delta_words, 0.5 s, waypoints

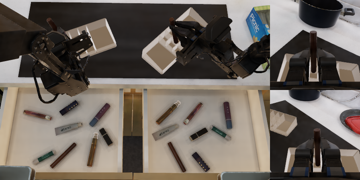R 121 675 477, -65 25 72, 71 -13 69, 12. L -204 689 466, -38 25 89, 88 -19 43, 12. Camera 810, 2 92 39, 100 -2 0

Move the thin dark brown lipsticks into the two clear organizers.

R left 18 down 2 away 19 tipaway 4 ccw 2 tipleft 2 close 12 L left 2 down 2 away 23 tipaway 4 cw 1 tipleft 3 close 12
